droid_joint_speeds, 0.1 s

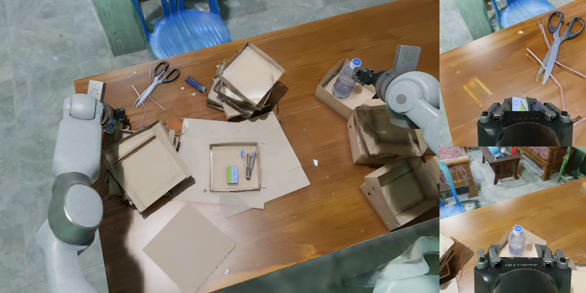R joints 49 33 -91 86 133 -27 42, 695 -420 289, 69 -17 -70, -24 -97 0, 65. L joints -11 -73 109 -13 -116 35 23, 810 303 12, 50 -11 -86, -26 -96 -3, 27. Camera 153 37 1106, 41 -5 -91, -11 -99 0

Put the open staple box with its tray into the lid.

[0.00, 0.00, 0.00, 0.00, 0.00, 0.00, 0.00, 0.36, -0.05, 0.03, -0.01, -0.09, -0.01, -0.01, -0.05, 0.44]
